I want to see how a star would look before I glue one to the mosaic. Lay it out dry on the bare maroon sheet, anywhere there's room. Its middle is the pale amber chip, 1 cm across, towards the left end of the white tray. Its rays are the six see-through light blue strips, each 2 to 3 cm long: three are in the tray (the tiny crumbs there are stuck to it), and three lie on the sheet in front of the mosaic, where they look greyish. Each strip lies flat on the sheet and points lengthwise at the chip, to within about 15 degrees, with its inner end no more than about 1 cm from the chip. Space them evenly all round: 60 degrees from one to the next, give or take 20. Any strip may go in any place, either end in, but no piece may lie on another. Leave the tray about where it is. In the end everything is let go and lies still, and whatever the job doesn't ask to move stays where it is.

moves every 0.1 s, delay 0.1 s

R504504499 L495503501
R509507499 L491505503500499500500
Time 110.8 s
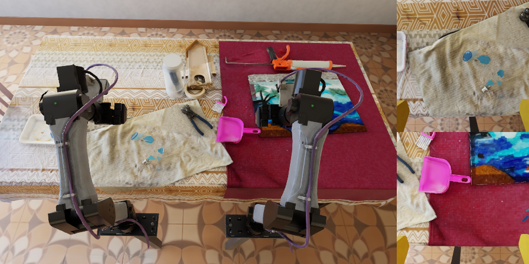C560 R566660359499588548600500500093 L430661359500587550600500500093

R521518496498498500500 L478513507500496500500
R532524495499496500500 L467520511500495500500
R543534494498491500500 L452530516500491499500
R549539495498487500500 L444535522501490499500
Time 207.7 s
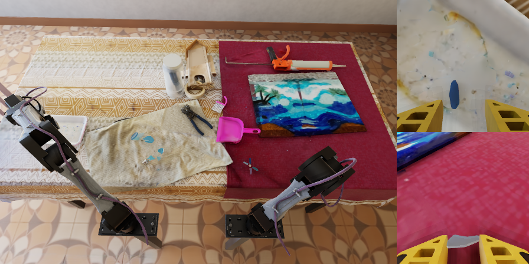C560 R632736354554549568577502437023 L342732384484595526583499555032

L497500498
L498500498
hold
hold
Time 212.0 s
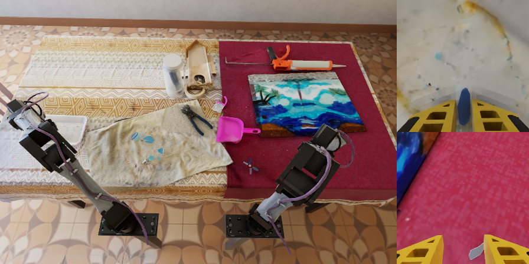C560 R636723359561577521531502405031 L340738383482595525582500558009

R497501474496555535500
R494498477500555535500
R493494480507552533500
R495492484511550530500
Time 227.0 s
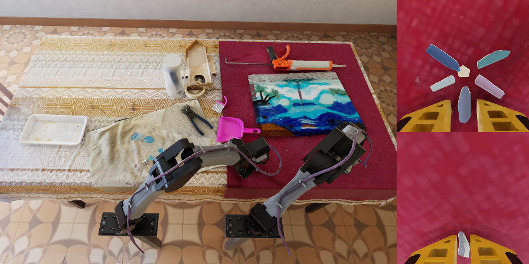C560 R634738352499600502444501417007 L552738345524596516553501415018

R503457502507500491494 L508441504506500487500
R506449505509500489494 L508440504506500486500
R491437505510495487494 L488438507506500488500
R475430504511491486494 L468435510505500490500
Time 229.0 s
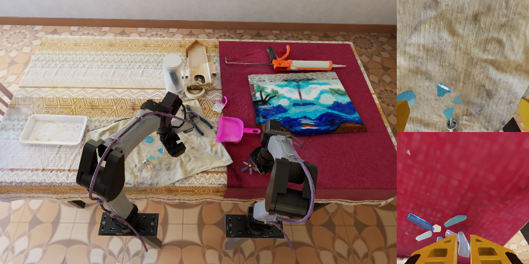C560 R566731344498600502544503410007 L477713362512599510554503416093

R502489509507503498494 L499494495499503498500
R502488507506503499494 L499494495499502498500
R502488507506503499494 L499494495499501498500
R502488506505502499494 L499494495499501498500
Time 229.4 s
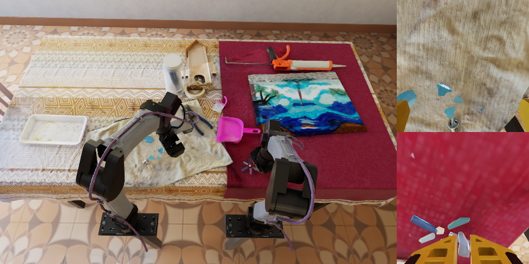C560 R566730345499600504543504410007 L477712361512599510553503415093

R502489506505502499494 L499495495
R502492505504501499494 L499496497
R502495503 L500499498
R501497502
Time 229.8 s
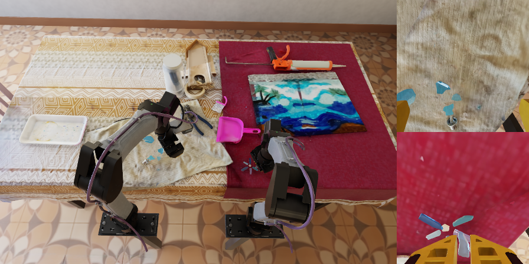C560 R567728346499600508542507410007 L477711360513599509552501415093

R501498502
R501498502
R501498502
R501498502
R501498502
R501499502
R501499502
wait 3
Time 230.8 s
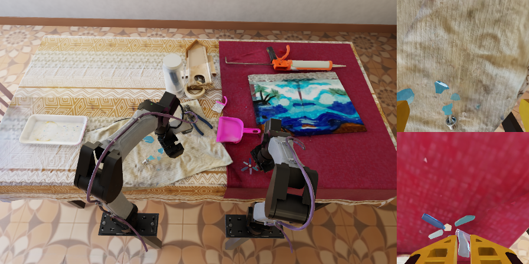C560 R567727347500600509542508410007 L477711360513599509552501415093

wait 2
R500502504499500500494
R500503508
R500506511497500500494
R499511511495500500494
R498514510495499501494
R498515509496500501494
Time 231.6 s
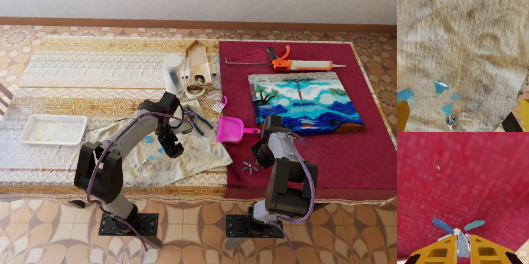C560 R567728350500600507543506410007 L477711360513599509552501415093

R499515508496500501494
R498515507496500501494
R498516504496500501494
R498516502496500501494
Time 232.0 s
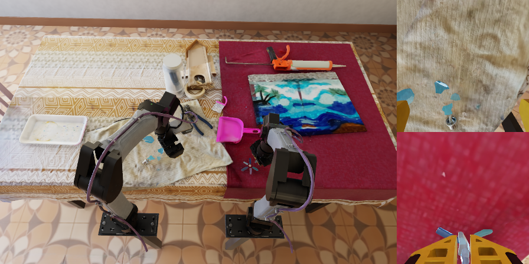C560 R567731353499600504543504410007 L477711360513599509552501415093

R498517500496500501494
R498517500496500501494
R498516500496500501494
R497515499496500501494
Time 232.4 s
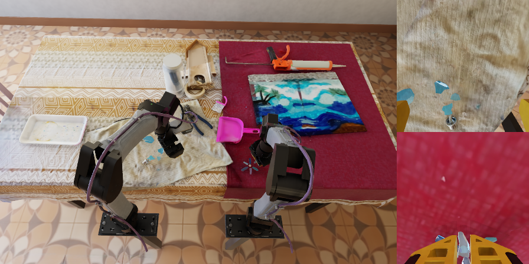C560 R567734353499600502543503410007 L477711360513599509552501415093

R497513498496500500494
R497510498
R498509498
R499508498
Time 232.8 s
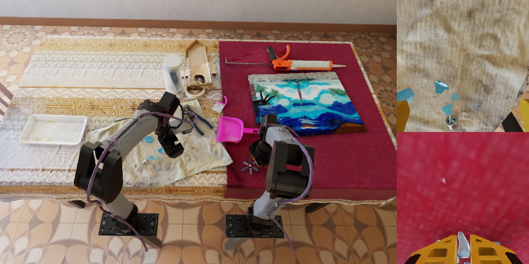C560 R567735353499600502543502410007 L477711360513599509552501415093

R499508497
R499508497
R499507497
R499504498
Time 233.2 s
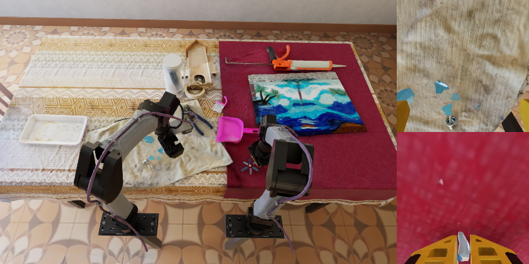C560 R567737353499600499543500410007 L477711360513599509552501415093

R499502499
hold
hold
hold
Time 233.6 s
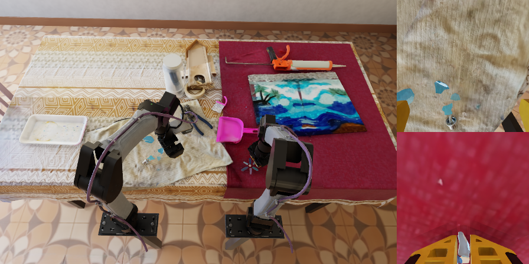C560 R566737353499600499543500410007 L477711360513599509552501415093

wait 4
R499502498
R498502498
R498502498
R499502497
R500502497
R500502497
R500502497
R500502497
R500502497
R500502497
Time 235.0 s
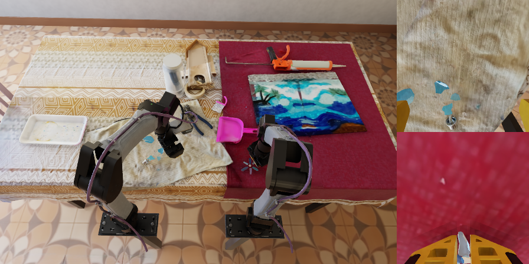C560 R566737353499600499543500410007 L477711360513599509552501415093

R500502498
R500501498
hold
hold
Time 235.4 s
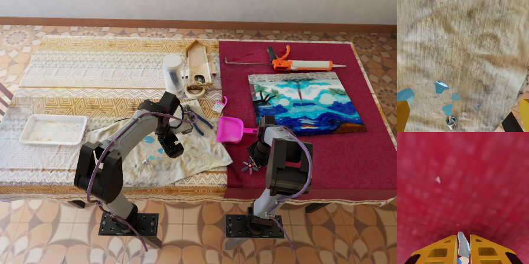C560 R566738352499600499543499410007 L477711360513599509552501415093

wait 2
R500499501501500500514
R500499501501500500509
R500499501501500500507
hold
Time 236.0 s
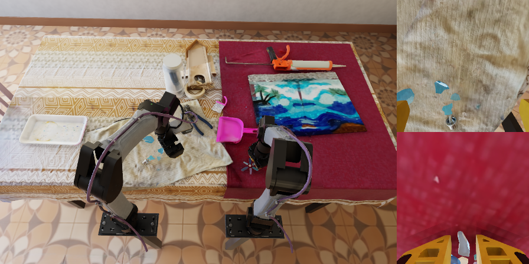C560 R566738352499600499543499410016 L477711360513599509552501415093

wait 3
R500491503504500500500
R500483505508500499500
R501472507513500499500
R501464510516500498500
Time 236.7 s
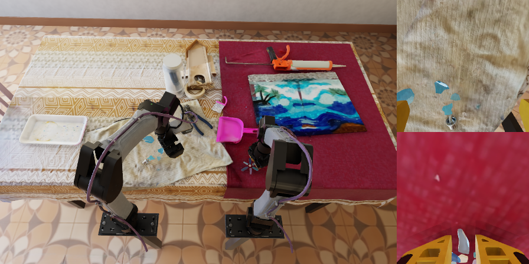C560 R566735353499600503543503410016 L477711360513599509552501415093

R501463509516500498500
R499467506515500498500
R496481501506488499500
R492492499500475499500
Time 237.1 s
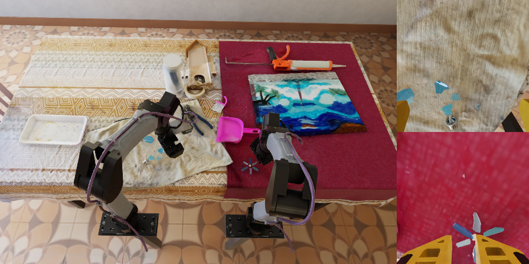C560 R567724355502598520544517412016 L477711360513599509552501415093

R490500498493459498505
R488502498490447497505
R487502500489442497505
R487499502491440496500
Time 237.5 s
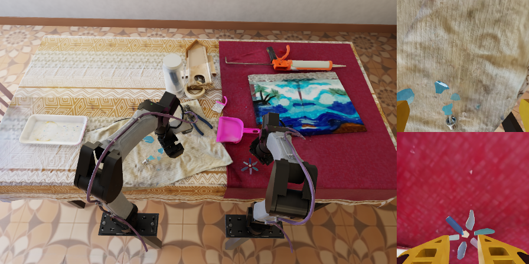C560 R565726354500599512575508435021 L477711360513599509552501415093

R488499501493445496500
R489500500494450496500
R492505500495462497500
R493509502496472498500
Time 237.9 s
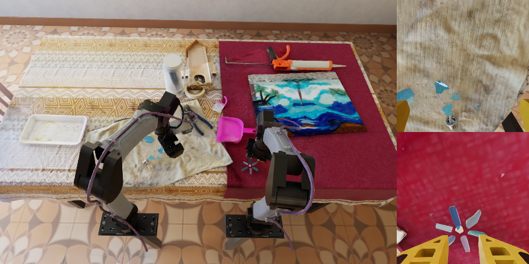C560 R561728354499600506597502476022 L477711360513599509552501415093

R496510503497482499500
R497510504499489499500
R498507505500493499500
R498505504501495500500
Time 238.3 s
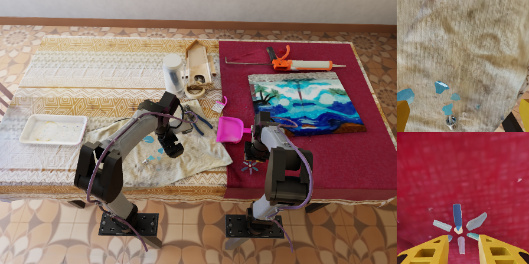C560 R560730354500600503599500488022 L477711360513599509552501415093

R498504503500496500500
R498503502500496500500
R498503502500496500500
R498503502499496500500
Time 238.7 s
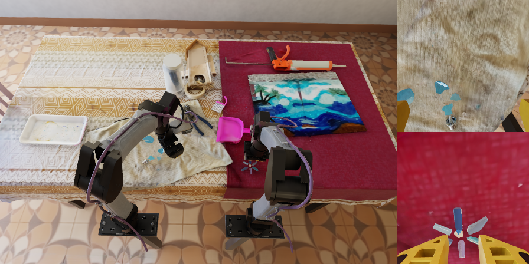C560 R560731354500600504599500489022 L477711360513599509552501415093

R498503501
R499502501
R500499502
R500498502
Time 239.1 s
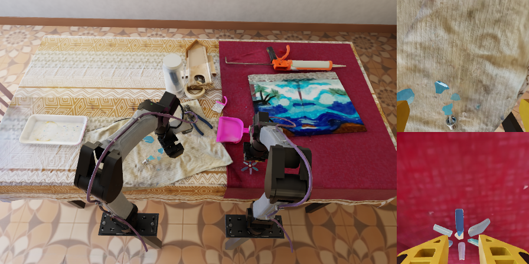C560 R560732354500600502600500492022 L477711360513599509552501415093

R500498502
R500498502
R500498502
R500498502
R500498502
R500498502
R499500504501501500492
R499502506500500500492
R498505508499500500495
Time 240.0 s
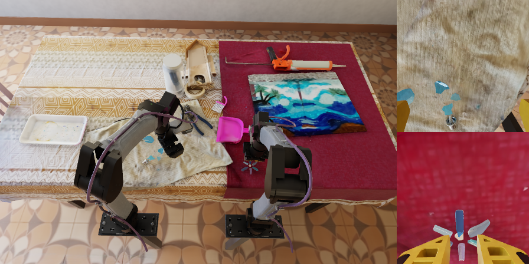C560 R560732354500600502600500492015 L477711360513599509552501415093

R498507509
R498508508499500500500
R499508507
R500508506500501500500
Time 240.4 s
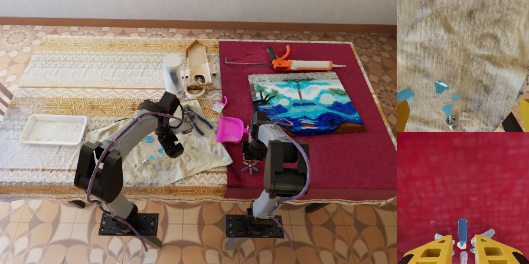C560 R559735355500600500600500493015 L477711360513599509552501415093

R500508505499501500500
R500507504
R500507504
R500504504
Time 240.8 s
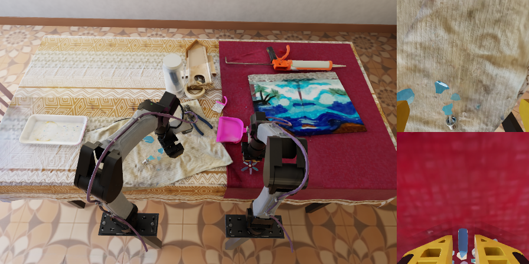C560 R559737356500600498600500493015 L477711360513599509552501415093

R500502503
R500503502
R500504502
R500503501
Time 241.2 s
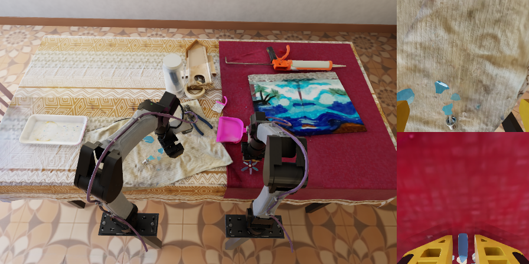C560 R559738357500600499600500493015 L477711360513599509552501415093

R500503500
R500502500
R500502500
R500502500
R500502500
R500502500
R500502500
R500502499
R500502499
R500502498
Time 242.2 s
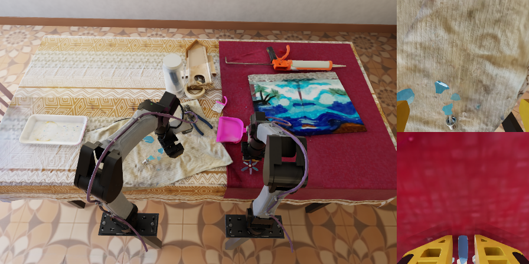C560 R559738357500600499600500493015 L477711360513599509552501415093

R500502498
R500502498
R500501499
R500501500
R500501500500500500485
R500500500500500500485
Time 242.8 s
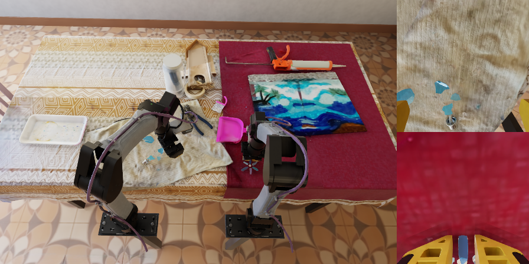C560 R559738357499600499600500493006 L477711360513599509552501415093

R501501499500500500494
R501501499500500500494
R501500499500500500494
R501498499
R501496499
R501495501
R501494503
R501494505
R501495507
R501496506
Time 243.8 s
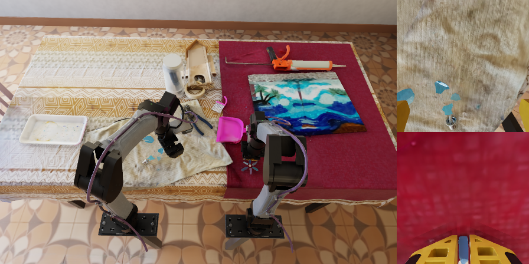C560 R559738358499600499600500493006 L477711360513599509552501415093

R501497505
R501498504
R501499503
R501500503
R501500503
R501500502
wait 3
R501500501499500500514
R501500501499500500508
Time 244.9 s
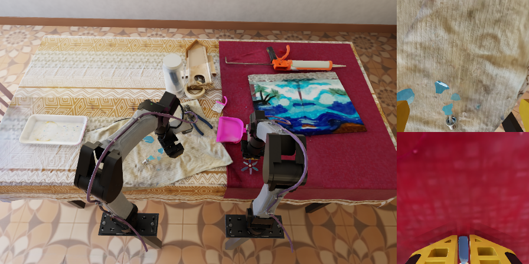C560 R559738359500600499600500493008 L477711360513599509552501415093

R500500501500500500505
hold
hold
hold
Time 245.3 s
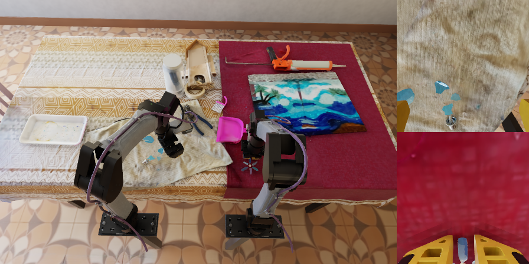C560 R560738359500600499600500493014 L477711360513599509552501415093

hold
R499492501503500500500
R499484503507500500500
R500473505511500500500
R500463507515500500500
R500457506517500499500
R499459503516500499500
R501450487518490499500
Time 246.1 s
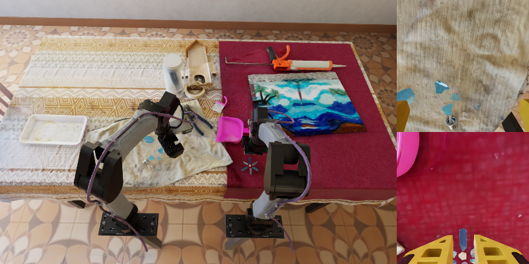C560 R560728362501599514600500493014 L477711360513599509552501415093

R504439473521481499500
R504445462521470499540
R504459456517465499540
R500494453505465500540
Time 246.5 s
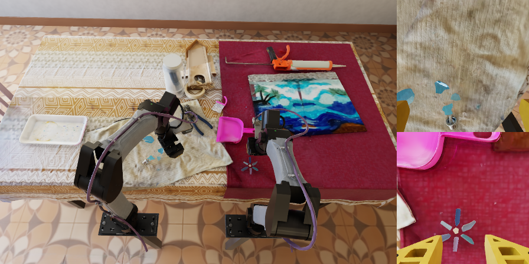C560 R563710355499593538599497510053 L477711360513599509552501415093

R495516455497467502540
R492520466496474504530
R491514475498480504511
R491503487501486503500
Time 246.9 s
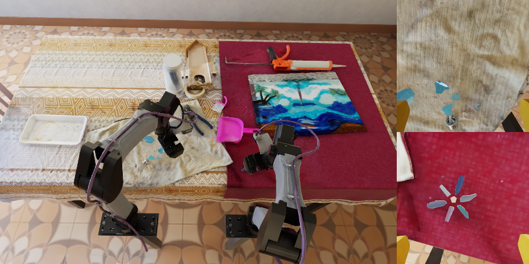C560 R563717343489595530594500534092 L477711360513599509552501415093

R492498492503491502500
R493496494503494502500
R494496494502496502500
R495496494502497502500
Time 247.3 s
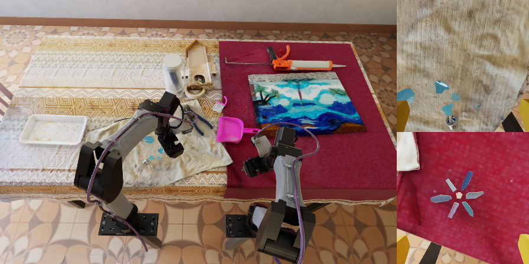C560 R563718343487595530592500538092 L477711360513599509552501415093

R495495495502498502500
R496496495502498502500
R497498496
R498500497
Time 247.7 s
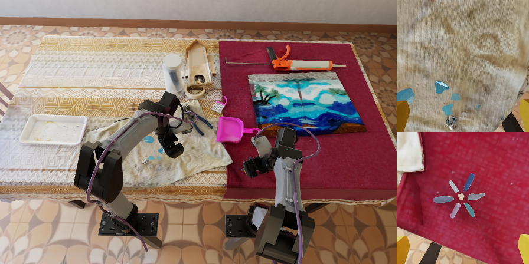C560 R562716342486593532592500540092 L477711360513599509552501415093

R499501498
hold
hold
hold
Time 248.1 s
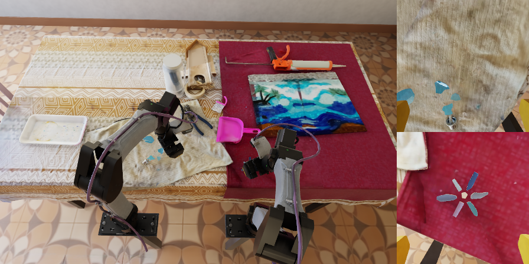C560 R561716342485594532591501540092 L477711360513599509552501415093

hold
hold
hold
hold
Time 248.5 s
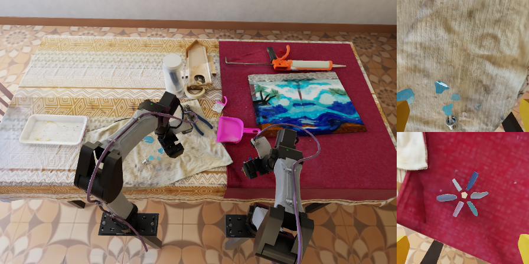C560 R561716342485594532591501540092 L477711360513599509552501415093

hold
hold
hold
hold
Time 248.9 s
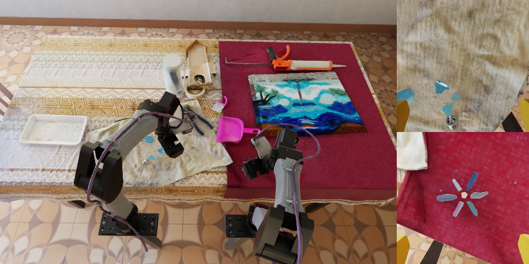C560 R561716342485594532591501540092 L477711360513599509552501415093

hold
hold
hold
hold
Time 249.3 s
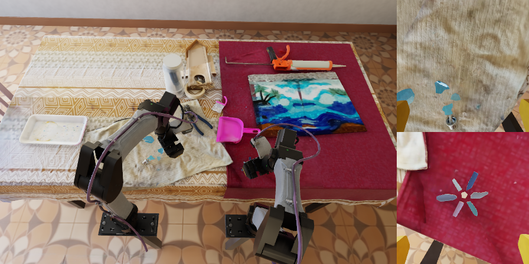C560 R561716342485594532591501540092 L477711360513599509552501415093

done
